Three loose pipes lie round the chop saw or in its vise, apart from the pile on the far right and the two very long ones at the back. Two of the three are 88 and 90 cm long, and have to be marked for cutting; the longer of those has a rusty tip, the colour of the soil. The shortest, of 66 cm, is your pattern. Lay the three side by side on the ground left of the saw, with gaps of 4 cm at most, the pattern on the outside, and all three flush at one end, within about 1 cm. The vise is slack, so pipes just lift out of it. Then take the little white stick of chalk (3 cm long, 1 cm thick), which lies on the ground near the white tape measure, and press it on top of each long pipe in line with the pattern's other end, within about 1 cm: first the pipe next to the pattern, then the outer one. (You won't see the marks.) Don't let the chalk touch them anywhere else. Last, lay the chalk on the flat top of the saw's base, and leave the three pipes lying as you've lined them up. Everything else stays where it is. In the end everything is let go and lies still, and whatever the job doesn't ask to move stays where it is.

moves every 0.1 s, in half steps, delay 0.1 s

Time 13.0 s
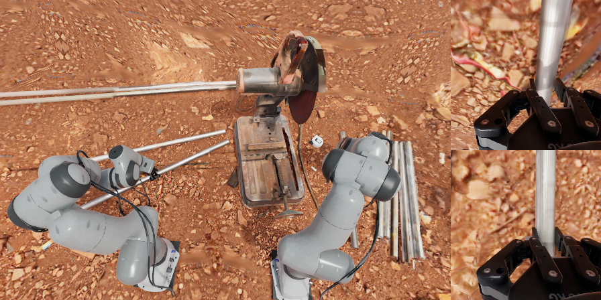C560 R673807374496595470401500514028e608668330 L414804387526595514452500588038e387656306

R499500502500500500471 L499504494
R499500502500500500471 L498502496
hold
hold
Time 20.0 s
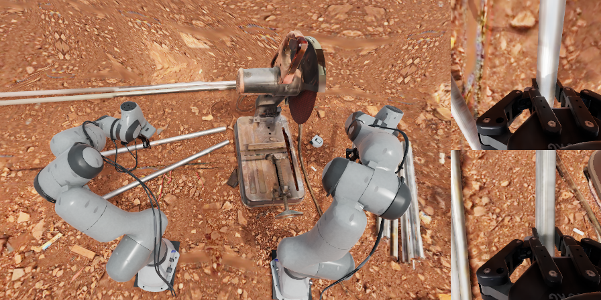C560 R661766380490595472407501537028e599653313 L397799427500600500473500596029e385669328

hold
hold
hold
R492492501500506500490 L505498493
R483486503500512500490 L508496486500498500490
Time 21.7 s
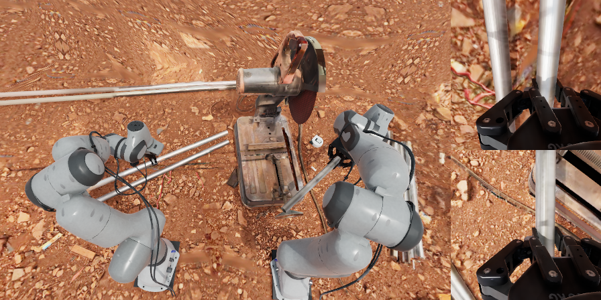C560 R628753376477595480436501577028e591643290 L409803403500600499455501589029e392659319

R433498469501514498490 L503508490
R436500469501510498490 L503508490502498501490
R441504470502508501490 L503506492
R464504482 L501504496
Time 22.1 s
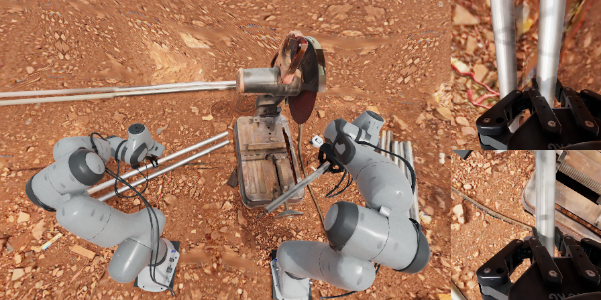C560 R615752369476595482443501582028e589641279 L410805400501600499453501588029e392659320

R471502489503504500490 L500502497
R471502489501504498490
R464502484 L501502498
R472502487500504500490
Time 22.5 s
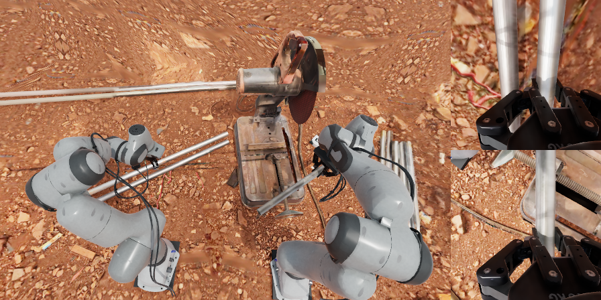C560 R608753366476596483445501583028e588641273 L410805400500600499453501588029e392659320

R480502493
R482502494 L500500497
R482502494 L500502497
R483500496502504501490
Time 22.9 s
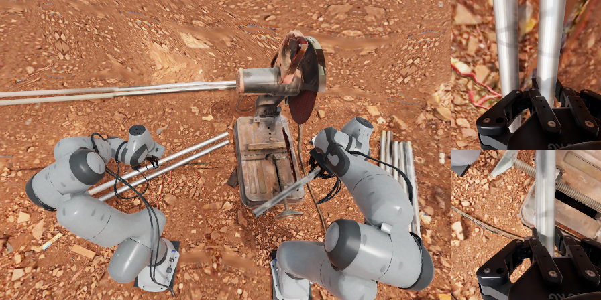C560 R605753364476596483446501584028e588641270 L410806400500600500453501588029e392659320

R483502496
R483500496 L500500500500498500490
R488502496
R494500501
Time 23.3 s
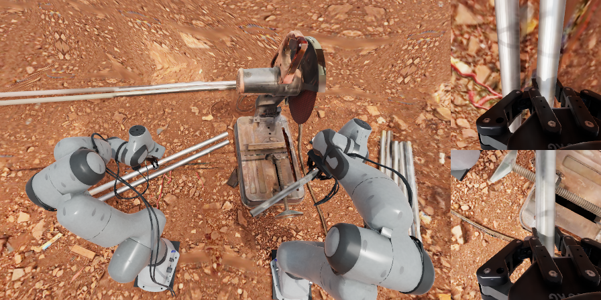C560 R602753362475595483447501585028e587641268 L410806399500600500452500588029e392658320

R496500502
R496500502
R496500502
hold
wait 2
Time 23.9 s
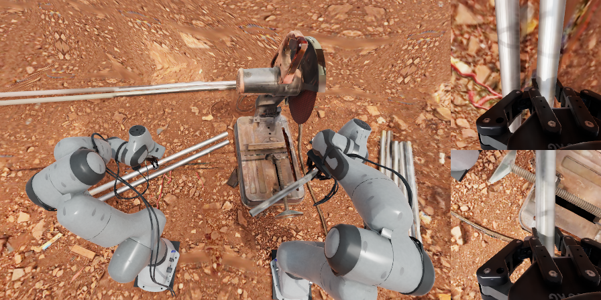C560 R602753363475595484447501585028e587642267 L410806399500600500452500588029e392658320

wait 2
R473500490500504500490 L500502500
R444498479500506500490 L500504500
R428498473501506498490 L502506501
R434498479501508498490 L502504501500500500514
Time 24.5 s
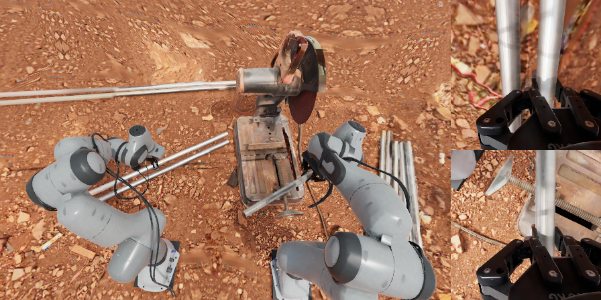C560 R594753360475595484449501586028e587642263 L410806399500600500452500588029e392658320

R437502485500508500490 L502504501500500500513
R433504484500506500490 L499502502500500500513
R432502485500506500490 L501504496500500500506
R431502487502506501490 L502506494
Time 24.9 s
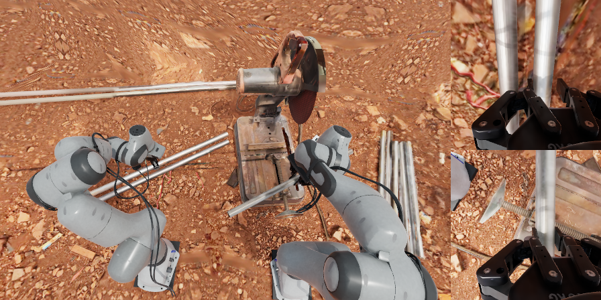C560 R580753356474596486454501589028e585643255 L410806400500600500452500588042e393659320

R433502491502506501490 L502506494
R431502497 L498494496
R431500500500504500490 L498482496
R429500503500506500490 L498474496
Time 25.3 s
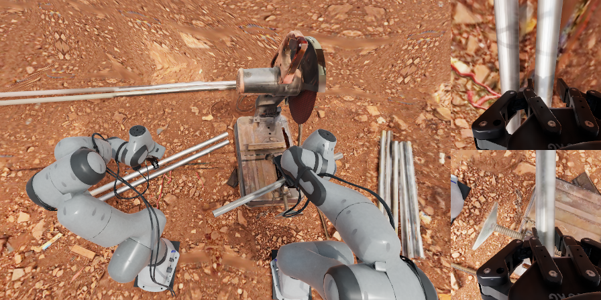C560 R565753354473595487457500590028e585644252 L410805400500600500452500588042e393658319

R431502507 L484462484
R431504510500504500490 L471452475
R432502513 L461446469
R432500515 L457460464
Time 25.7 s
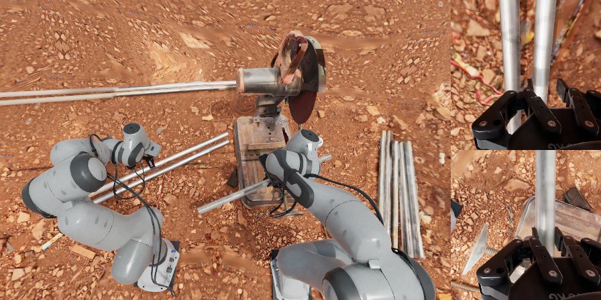C560 R551753355473595488460500592028e584644254 L405797397500600501452499588042e397653312

R430500519 L455474460
R430500519500502500490 L447482457
R432502520 L448478460e511486457
R433500518 L452474461e513486455
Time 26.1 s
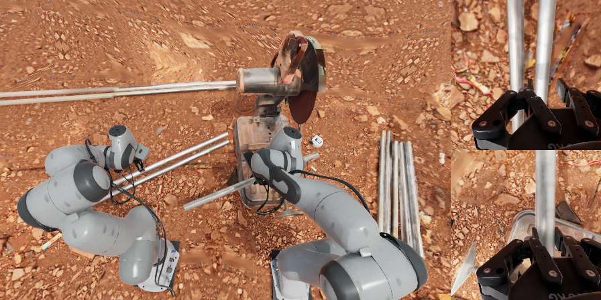C560 R536754358473596488461500592028e582642260 L394791389500600500452500588042e402648303

R432500520 L450472459
R431502517 L452470461
R431502514 L452468463
R430502512 L454466465
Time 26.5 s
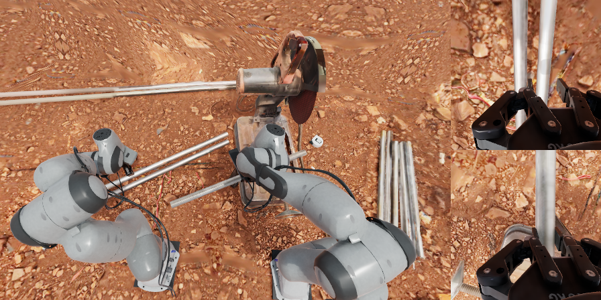C560 R522754361473596488461500592028e579641267 L383785381500600500452500588042e403646293

R429502510 L451468462
R429504510 L449468461
R430504509 L451470462
R431506507 L451470462
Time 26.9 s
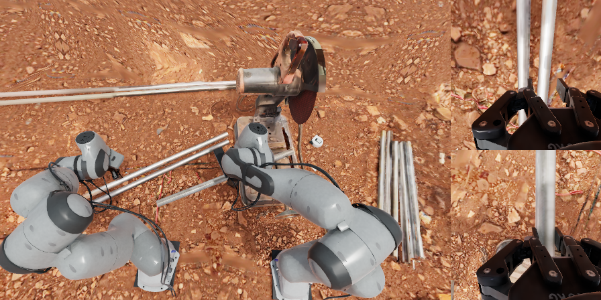C560 R507754362473596488461500592028e576641274 L372779374500600500452500588042e399647279

R430506504 L449472461
R430508504 L449472461
R430510504 L451472462
R430514504501498498490 L451472462
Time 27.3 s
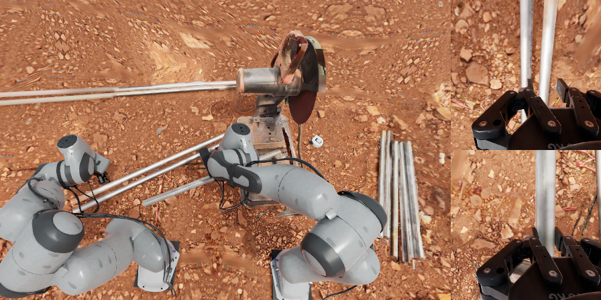C560 R492756362472595488461500592028e572642282 L361773366500600500452500588042e398650268

R432516503 L448472463
R432518503 L448470463
R433518504500498500490 L451470462
R435522505 L451470462
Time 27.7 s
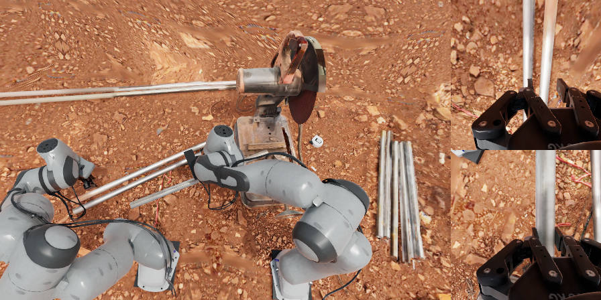C560 R478759362473596488459500591028e567644290 L350768358500600500452500588042e398652260

R433526504 L451470462
R435528505 L448470463
R436530503500498500490 L450472464
R437530506 L463480473
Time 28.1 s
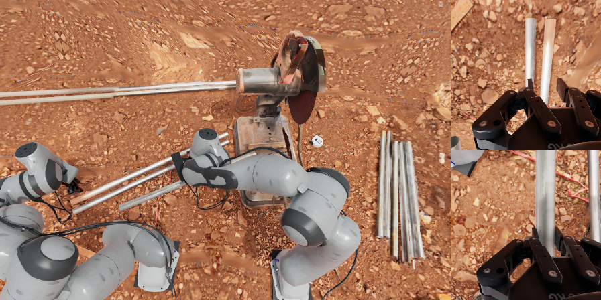C560 R464764362473596488459500591028e561648300 L339762350500600500452500588042e399654255

R437534506 L478488482
R436534503500498500490 L487492488
R438534505 L482490487
R438534507500498500490 L482490487
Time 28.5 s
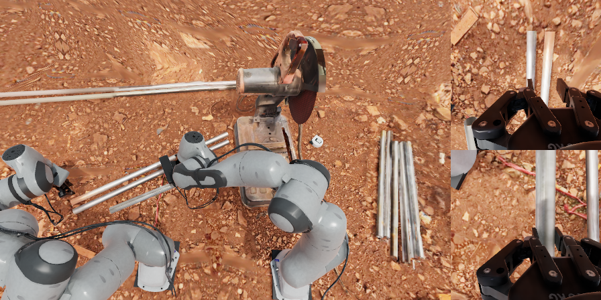C560 R451771361473595487457501590028e553654309 L334759346500600500452500588042e399655253

R438534507 L485492487
R436534503501498498490 L488494489
R435530505 L487492491
R435530505500498500490 L489494492
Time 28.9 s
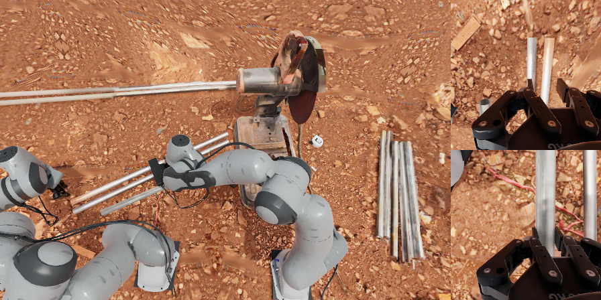C560 R438778362474596487456500590028e545662315 L331757344500600500452500588042e399655252

R437530506 L492496494
R435528505500496500490 L495496494
R433526504 L496496495
R433526501 L498498496
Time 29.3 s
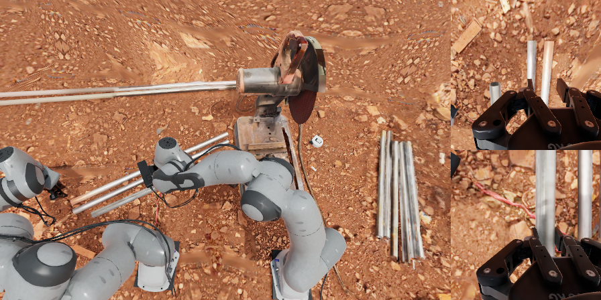C560 R424784362473595486454500589028e536672319 L329756343500600500452500588042e399655252

R435528505
R435528505501498498490
R436530503
R439534503
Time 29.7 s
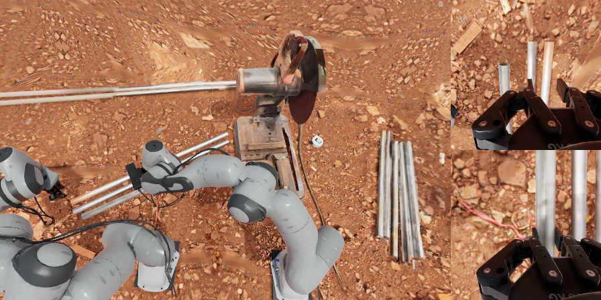C560 R410789362474595486454500589028e527684320 L329756342500600500452500588042e399655252

R445536505500498500490
R467524506
R479524505
R488524503
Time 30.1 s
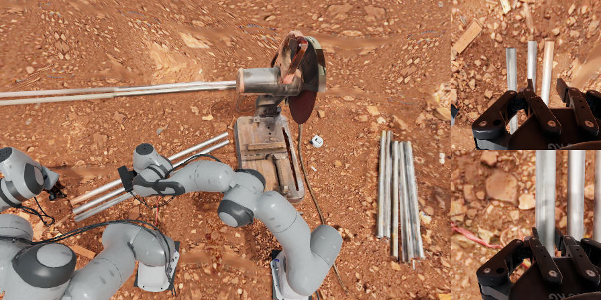C560 R401796361474595486453500588028e519697320 L329756342500600500452500588042e399656251

R486532502
R488530503
R490518503
R492512504
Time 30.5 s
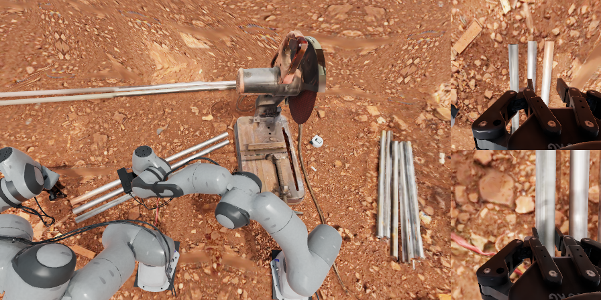C560 R398801362474595486453500588028e517702320 L329756342500600500452500588042e399656251

R494514501
R493518503
R493518503
R496514502
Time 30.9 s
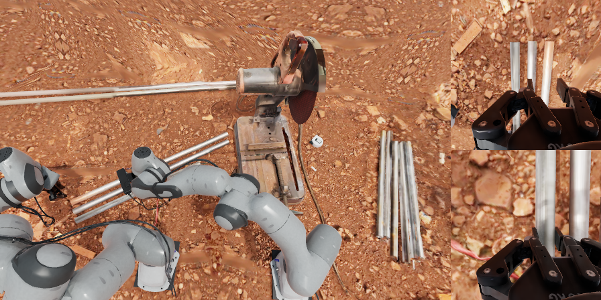C560 R397803362474595486453500588028e516706320 L329756342500600500452500588042e399656251

R499508502
R500504503
hold
R502504501
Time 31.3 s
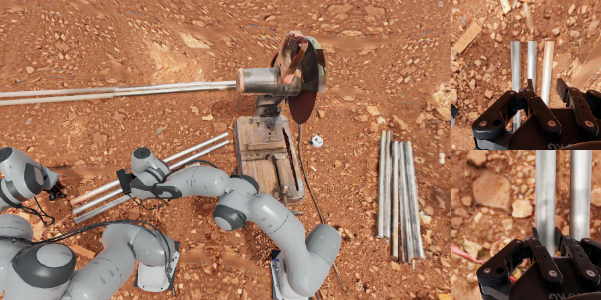C560 R396804362474595486453500588028e515707319 L329756342500600500452500588042e399656251

R502504501
R502504501
hold
hold
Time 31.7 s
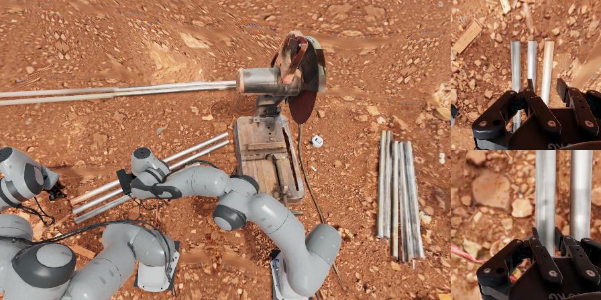C560 R396805362474596486453500588028e515708319 L329756342500600500452500588042e399656251

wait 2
R499504502
R500508500
R500506500500498500514
R500502500500498500512
R500500500500500500512
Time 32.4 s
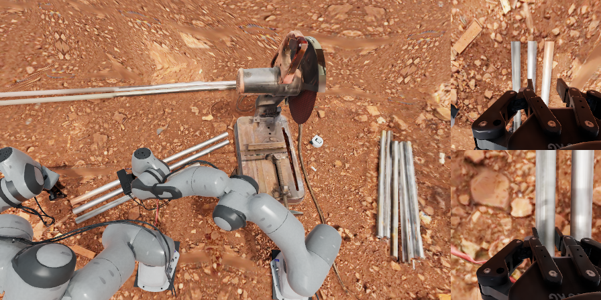C560 R396805362474596486452500588031e515708319 L329756342500600500452500588042e399656251

R504506498498500499507
R505512496
R505510496
R503506500
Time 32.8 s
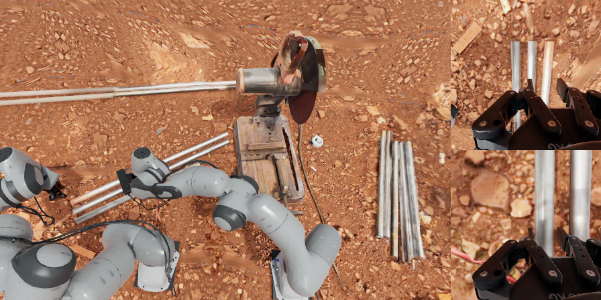C560 R396805362474596486452500588041e515708319 L329756342500600500452500588042e399656251

hold
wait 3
R508472503
R514442508
R515450506
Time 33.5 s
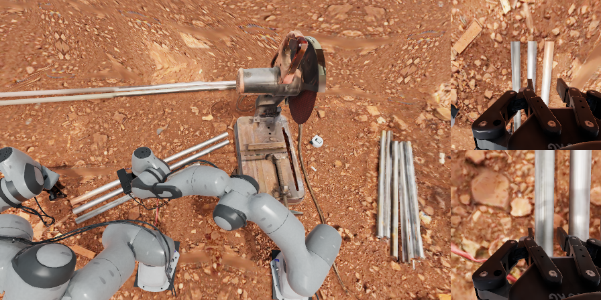C560 R397802363474595486452500588041e516707320 L329756342500600500452500588042e399656251

R511480498
R532482496501494498500
R559448500501488498500
R570440501500488497500
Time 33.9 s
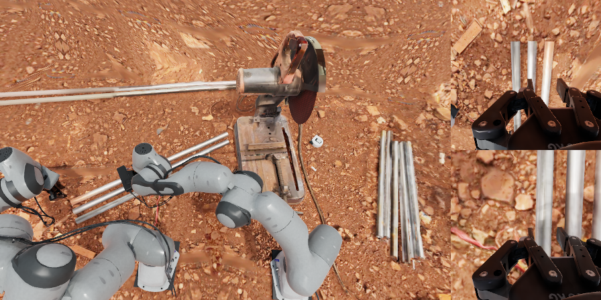C560 R401795363475596485450500586041e519698320 L329756342500600500452500588042e399656251

R553472498500492497500
R529508494501494498500
R520502497
R523488502501496498500
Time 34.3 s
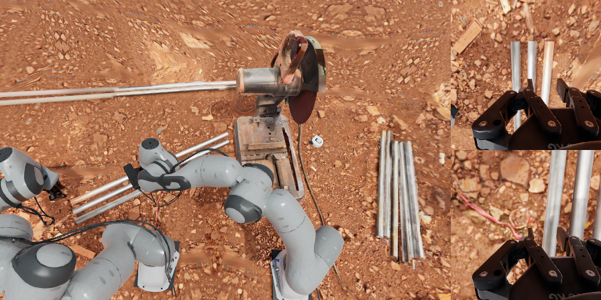C560 R411790363477596484445500583041e525686321 L329756342500600500452500588042e399656251

R520490502
R517498497
R514498498500498500500
R516494499
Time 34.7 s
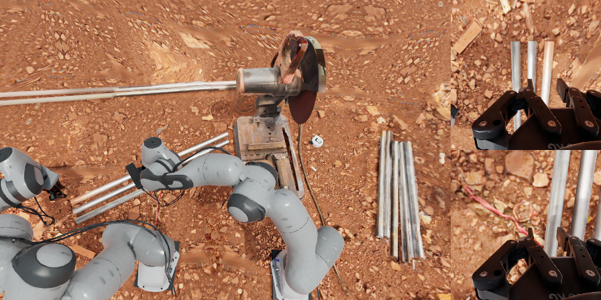C560 R415788363478596484443500582041e528683321 L329756342500600500452500588042e399656251

R514494500500496500500
R507496500
R503498500
hold
